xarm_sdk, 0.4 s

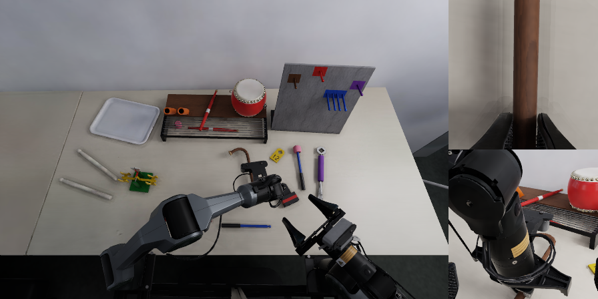R 145 -190 201, 77 62 -17, 62 -78 -5, 95. L 251 -89 31, 25 7 -97, 16 -99 -4, 14. Camera 0 0 850, 45 3 -89, 2 -100 -2
right.set_servo_cartesian([145.3, -189.9, 201.1, -163.9, -79.8, 22.7])
right.set_gripper_position(850)
left.set_servo_cartesian([250.6, -89.3, 31.2, -177.9, -14.9, 8.7])
left.set_gripper_position(127)

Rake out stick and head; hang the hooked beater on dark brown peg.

left.set_servo_cartesian([239.9, -73.0, 49.2, -185.1, -14.6, -1.3])
left.set_gripper_position(0)
